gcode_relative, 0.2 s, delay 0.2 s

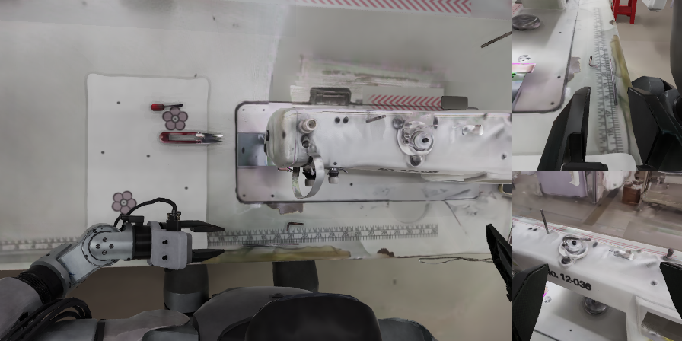R 170 -272 308, 87 40 -28, 41 -91 -3, 82. L 100 69 82, -1 -96 -28, -100 0 3, 28. Camera 207 118 752, 1 -15 -99, 5 -99 15

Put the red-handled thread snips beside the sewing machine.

T1 G91 G1 X0.0 Y0.0 Z0.0 A0.0 B0.0 C0.0 S81.8
T2 G91 G1 X0.0 Y0.0 Z0.0 A0.1 B0.1 C0.0 S29.4
